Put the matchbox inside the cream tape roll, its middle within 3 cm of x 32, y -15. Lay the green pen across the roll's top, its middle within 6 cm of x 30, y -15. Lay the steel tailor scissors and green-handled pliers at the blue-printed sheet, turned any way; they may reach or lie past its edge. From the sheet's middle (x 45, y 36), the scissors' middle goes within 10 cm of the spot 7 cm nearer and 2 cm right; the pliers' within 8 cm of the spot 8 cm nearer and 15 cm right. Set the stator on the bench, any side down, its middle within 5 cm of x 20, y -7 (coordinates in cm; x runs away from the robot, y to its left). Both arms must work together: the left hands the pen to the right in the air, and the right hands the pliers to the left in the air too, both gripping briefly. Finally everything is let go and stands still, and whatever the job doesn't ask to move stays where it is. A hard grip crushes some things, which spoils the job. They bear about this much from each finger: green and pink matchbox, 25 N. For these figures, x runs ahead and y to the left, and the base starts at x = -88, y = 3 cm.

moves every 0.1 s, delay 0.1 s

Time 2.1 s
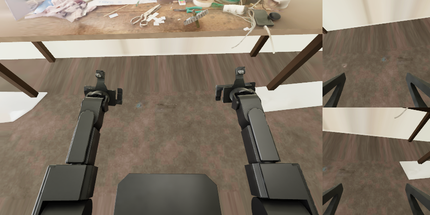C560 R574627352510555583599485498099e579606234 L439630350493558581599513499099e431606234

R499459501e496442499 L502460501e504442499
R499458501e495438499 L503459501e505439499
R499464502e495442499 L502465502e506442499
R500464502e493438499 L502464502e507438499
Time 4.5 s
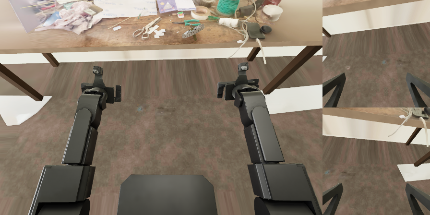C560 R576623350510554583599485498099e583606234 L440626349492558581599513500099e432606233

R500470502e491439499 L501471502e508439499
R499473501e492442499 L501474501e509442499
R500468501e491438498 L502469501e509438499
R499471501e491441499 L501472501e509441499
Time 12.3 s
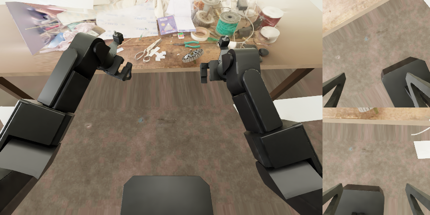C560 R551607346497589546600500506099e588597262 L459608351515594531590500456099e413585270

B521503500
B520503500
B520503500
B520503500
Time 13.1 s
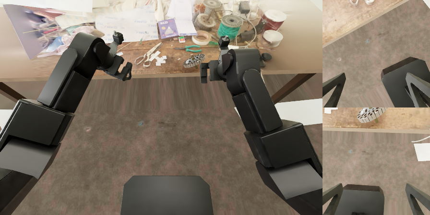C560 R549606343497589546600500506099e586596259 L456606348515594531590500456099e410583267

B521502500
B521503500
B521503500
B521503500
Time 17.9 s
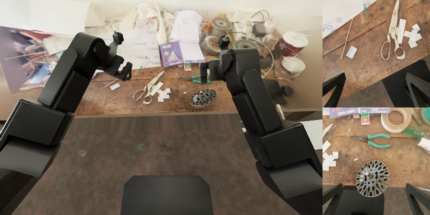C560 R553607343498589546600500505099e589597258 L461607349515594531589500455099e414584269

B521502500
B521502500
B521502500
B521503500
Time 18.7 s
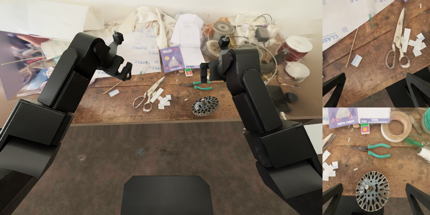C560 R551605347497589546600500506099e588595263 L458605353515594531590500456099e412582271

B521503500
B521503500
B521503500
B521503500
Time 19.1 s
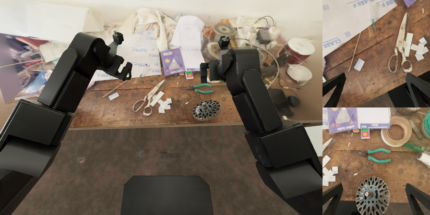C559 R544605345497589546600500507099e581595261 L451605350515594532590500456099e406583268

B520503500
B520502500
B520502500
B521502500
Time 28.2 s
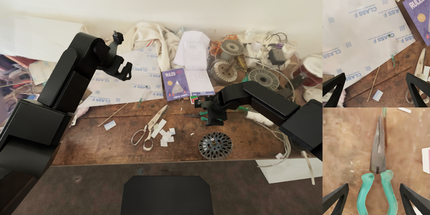C561 R549650321474597502505499600080e609576269 L457608350515594531589500455099e411585269

hold
R501500500500500500495
R501500500500500500495
R501500501500500500490
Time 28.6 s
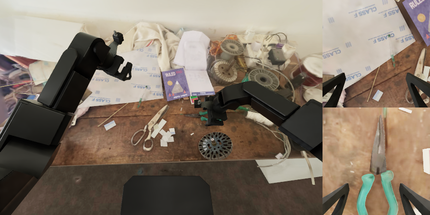C561 R549650321474597502504500600078e609576269 L457608350515594531589500455099e411585269

R502500501500501499490
R502500501500501499490
R501500502500501500490
R501500501500501500490
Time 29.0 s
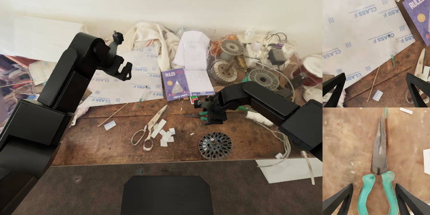C561 R549650320474596501504500600064e609576269 L457608350515594531589500455099e411585269

R502500502500501499490
R502500501500500500490
R502500501500500500490
R503500502500501499490
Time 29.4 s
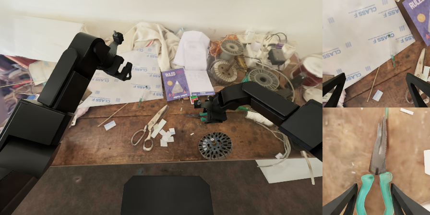C561 R548650320473596501504500600050e609576269 L457608350515594531589500455099e411585269

R503500502501501499490
R502500503501501499490
R503500502501501499495
R503500502500501499495
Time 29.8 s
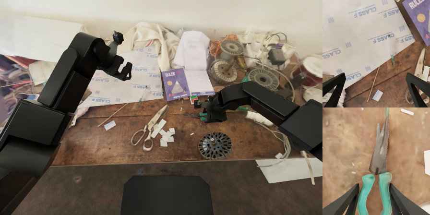C561 R548650320473596501504500600047e609576269 L457608350515594531589500455099e411585269

R505489502500501499495
R507478502500501499505
R507461503
R510448505503500502500
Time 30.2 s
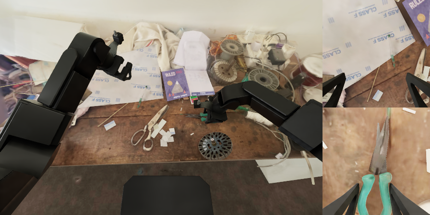C561 R549648319476597499505503600047e610576269 L457608350515594531589500455099e411585269

R509459509504499502500
R504475511505499501500
R499487508503499501500
R497489505502499502500
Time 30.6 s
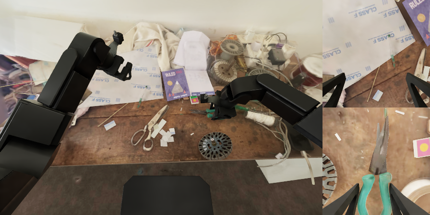C561 R553639319476597500506502600047e615572267 L457608350515594531589500455099e411585269

R498490505
R499490505
R499490506
R499492505
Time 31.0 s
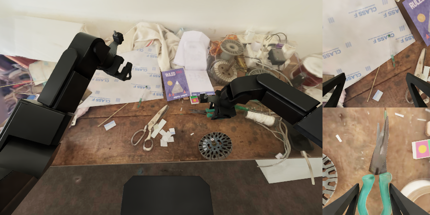C561 R552638319475597500505501600047e615572267 L457608350515594531589500455099e411585269

R499495503
R500498500
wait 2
R497489501499502502500 L504499499499500496500
R495478502498503504500 L507499498499501491500
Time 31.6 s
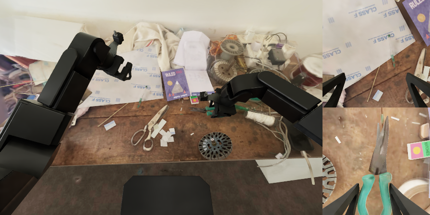C561 R551636320474597500505501600047e615571268 L458608349516594531589500455099e410585269

R490477508496505509500 L509500497499501487500e489493497
R489482513494508512500 L510503495497500484500e486492495
R490490514492510512500 L503506493496501487500
R490494512491511513500 L505504495497501485500
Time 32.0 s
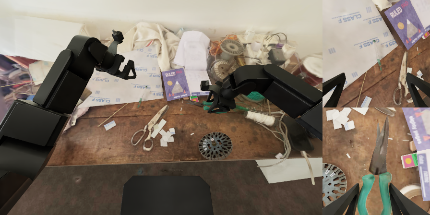C561 R546628322460591496511509599047e615570269 L464606348537589528585480452099e408584268

R484494512491511514500 L509505494497501484494e492498492
R483493512491510514500 L509505495496500483494e490496494
R484493513491510513500 L505506494496501486495
R485493513491510513500 L505506495496501485500
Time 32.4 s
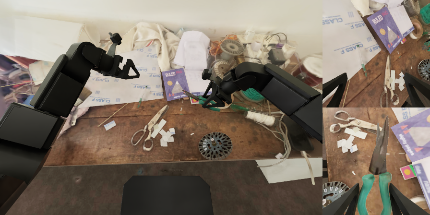C561 R540624325441580492521525595047e612571271 L470606346559577524576458450093e406584265

R485492513491510514500 L508507494496500484500
R484493513491510514500 L509505496496500483500e500503494
R484494512490510513500 L514504495497501482500e502503496
R484495511490510513500 L510507495496501485500
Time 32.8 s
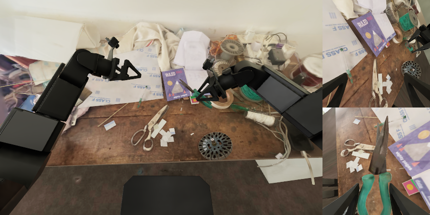C561 R533619330424565492526541588047e609573272 L474606344577561520562439450092e406586263

R484496509490510514500 L511509493495501483494
R484496508490510514500 L514508495496501483494
R483499507489510514500 L514505496496500482495
R482499505489510514500 L512504497496500482500
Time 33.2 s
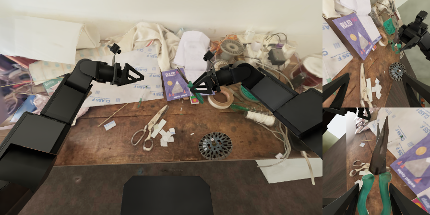C561 R527614336412547497526556579047e605576273 L479607342589542515544425451086e409589261

R482499506489509514500 L512506496495501483500
R483497506490509514500 L512506496495501483500
R483499508489510514500 L512505496496500482500
R483498505489509515500 L512506496495500482500e515506502
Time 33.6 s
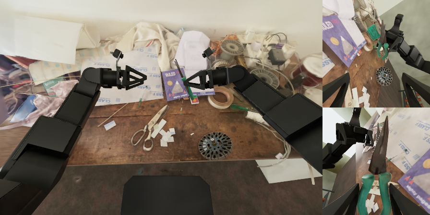C561 R520610340404527504523570568047e600581273 L484606340598519511522415453085e415592261

R482499505489509514500 L513508496495501483495e515505504
R482498506489509514500 L514510494495502485495
R483498505491508513500 L519507497496501490500
R485500504492507511500 L521504500498501497500
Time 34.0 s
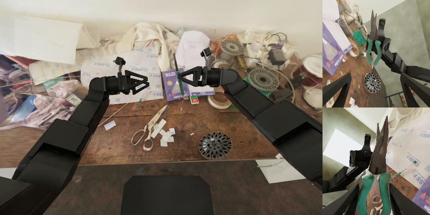C561 R514606344401508514514581556047e594586271 L488607338599496509500410457080e420595261

R489502502492506509500 L516501501e502497507
R493504500494504505500 L511501500e498495506
R494504499496503504500 L508500500
R494502500496503505500 L504499502
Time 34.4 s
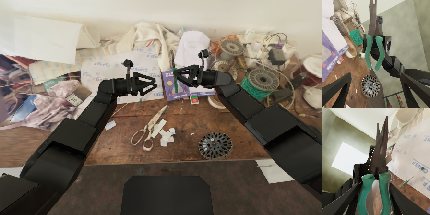C561 R511604346402499521509586550047e590589270 L494608338599494508498409458080e423595263

R492502501495503506500 L506499502
R491503500495503506500 L507498501
R492504500494504506500e488510492 L508499501
R493505499495503504500 L509498501
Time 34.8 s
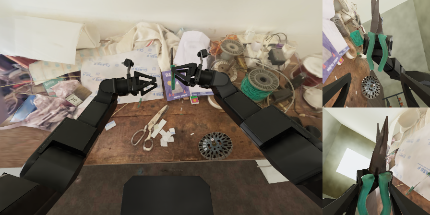C561 R508602348404492525504588547047e588590270 L495608338599494509499409458080e424595263

R495505497497501503500 L508497501
R497505497 L507498500
R499505498 L505499500
R499506498 L505499500
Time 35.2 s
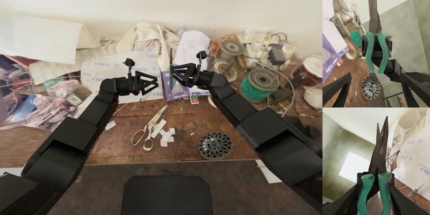C561 R507602348404489527502590544047e586592269 L496608338599494509498409458080e424595264

R499505498 L505499500
R498504497 L505499500
R499503498 L503498500
R499501498
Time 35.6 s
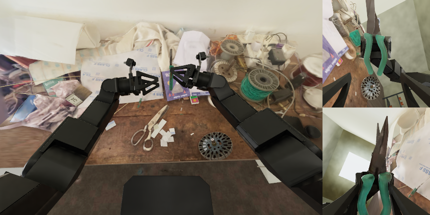C561 R507603347404489527502590544047e585592268 L497608338599494509498409458080e424595264

hold
hold
L510499502
L518498503
L518497502
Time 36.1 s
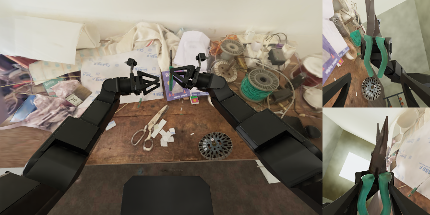C561 R507604347404489527502590543047e585592268 L499608339599495509499410457080e425595264

L515498501
L510500502
L510499502
L509499501
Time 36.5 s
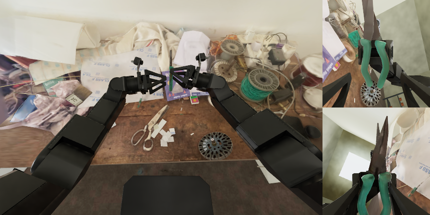C561 R507604347404489527502590543047e585592268 L504607340599494509499410457080e429596266

L508499501
L507500502
L508499502
L505499501
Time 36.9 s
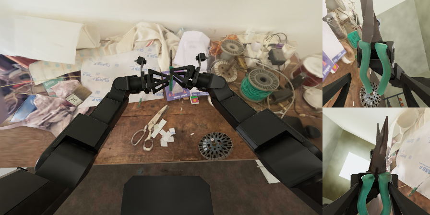C561 R507604347404489527502590543047e585592268 L507607340599494509498410457080e431596267

L504499500
L503500500
L503500500
L502500500
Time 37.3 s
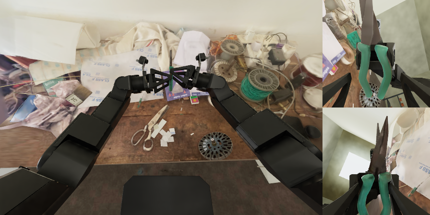C561 R507604347404489527502590543047e585592268 L509607340599494509498410457080e431596267

L501500500500500500495
L500499500500500500495
L500499500500500500490
L500499500500500500490
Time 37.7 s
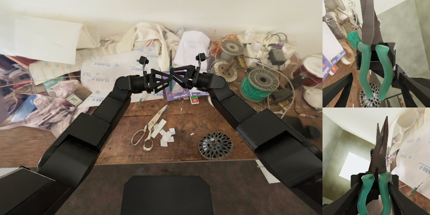C561 R507604347404489527502590543047e585592268 L509607340599494509498409457074e432596268

L500499500500500500490
L500499500500500500490
L500499500500500500490
L500499500500500500490
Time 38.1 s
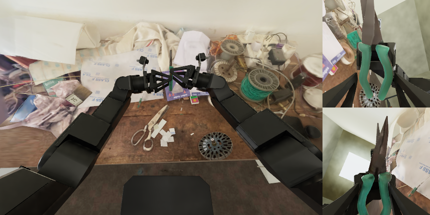C561 R507604347404489527502590543047e585592268 L509607340599494509498409457057e432596268

L500499500500500500490
L500499500500500500490
L500499500500500500495
L500499500500500500495
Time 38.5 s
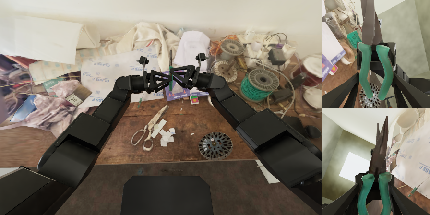C561 R507604347404489527502590543047e585592268 L509607340599494509498409458053e432596268

L500499500500500500495
L500499500500500500505
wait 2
R500500500500500500534
R500500500500500500534
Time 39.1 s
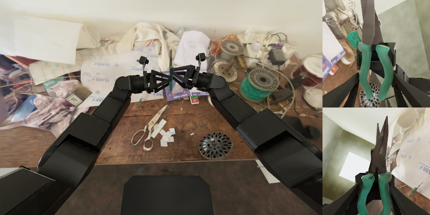C561 R507604347404489527502590543051e585592268 L509607340599494509499409458053e432596268

R501500501500501500524
R501500501500501499505 L500498500
L500498500
hold
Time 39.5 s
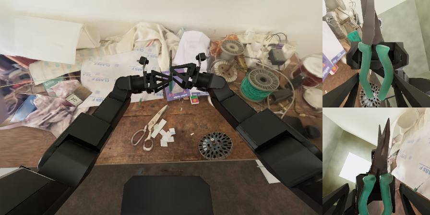C561 R507603347405489528502590543079e585592268 L509608340599495509499409458053e432596268

hold
hold
hold
R509501497
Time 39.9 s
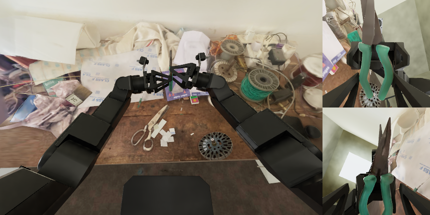C561 R507604347405489528502590543079e586592268 L509608340599495509499409458053e432596268

R518501495
R530505492499501496500 L499502501499498504500
R540508493499502492500 L497505501498497508500
R530504494500501494500 L496500498500499505500
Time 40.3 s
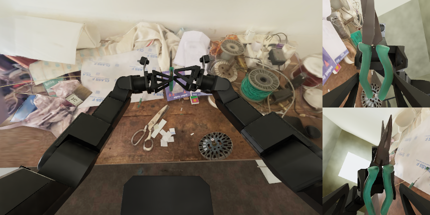C561 R513606345404492528505591542079e590592265 L510609341599499511503408460053e431596267

R517502497499502491500 L492503497500498510500
R510505497498502486500 L490511499497496516500
R508502493500501485496 L488509496498496517500
R511505494500501483500 L489507498499496517500
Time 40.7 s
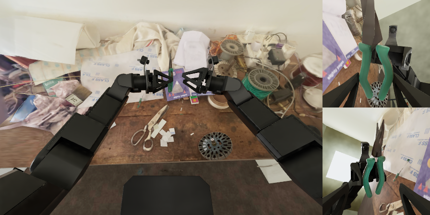C561 R520609344406509532521590538079e598590261 L508613342597516515521409464053e428595266

R509506493499501483495 L491505497498497517500
R505504493499501484500 L492506497498497517500
R504504493499501484500e510494496 L492505498499496517500
R505505493499501484500e508494498 L492506498498496517500
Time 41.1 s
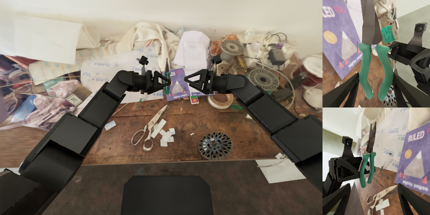C561 R525614343413533535545583534074e605586259 L505618343589542521546416471053e423594266

R504503494498501485495 L492505499498497517500
R507504495499501484495 L492503501498497517500
R506504496499501483495 L491502503499497517500
R505501498499501484500 L492502502499497517500e502495509
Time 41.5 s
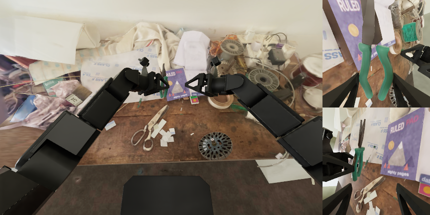C561 R528619340425555536565571527069e607585259 L502624343573564523568430479053e422592268

R504497499500500484500 L492504501498496517500e504495510
R506499500500500483500 L495504501497496515500
R505500499500500484500 L501503500498498516500
R505501499500501484500 L501503502498497516500
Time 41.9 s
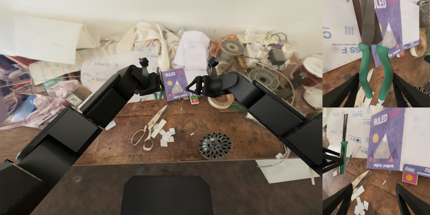C561 R531623339441573536581554523068e608582262 L496628344552582525586450488053e423590272

R505502499499501484495 L501504501497497516500
R504502499499501484495 L499507501497497516500
R503501500500501484494e491495515 L497509502496497517500
R503502499499500484500e490495516 L495512501496496517500
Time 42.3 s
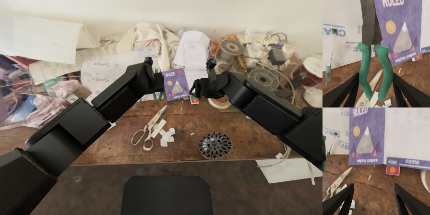C561 R537627338463586535593533517063e607580267 L495631344529593524596471495053e428587279

R499503499498500485500 L495514502496496517500
R498502501499500484500 L495516501496495518500
R500503501499501484500 L496523502497496514500
R502505500498501484500 L497529501497498509500
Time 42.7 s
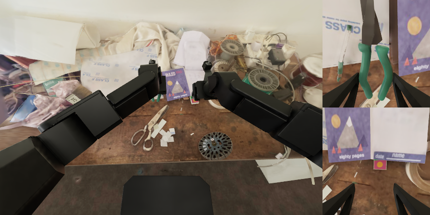C561 R539629336486593533599511513060e604578272 L493637345505598521600495502053e435584286

R501503501499500490500 L495522498497498505500
R498507507500500497500 L495517497498499503500
R500514510 L498514498
R500512507 L499511497
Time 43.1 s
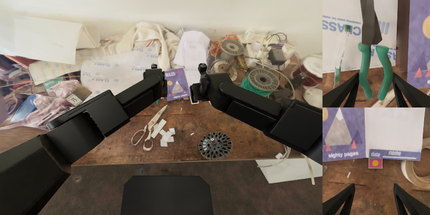C561 R540632336496595532599500513060e600577277 L492644346498598520600501503053e440584287

R499512505 L499509495
R499512504 L499507496
R499514503 L500507496
R499512501 L501507496
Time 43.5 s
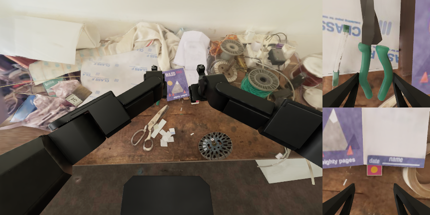C561 R540636339497595533599499513060e598578277 L491646346497598521600502503053e440584286

R499509502 L501506496
R498508502 L500504496
R498509502 L500503497
R498509502 L500504497
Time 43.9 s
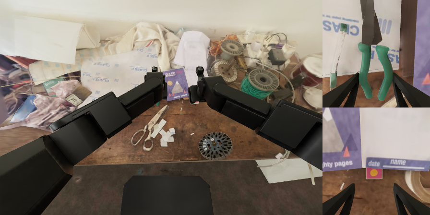C561 R540639340497595532599499513060e597579277 L492647346497598520600502502053e441585286

R499509501 L500504497
R499505500 L500503496
R499503499 L501502496
R498501499 L501502497
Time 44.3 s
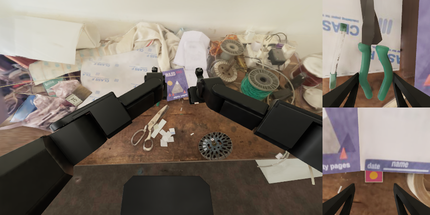C561 R540642340497595532599499513060e596580277 L491648346497598520600502502053e441585286

L501501498
R498501500
R498501500
hold
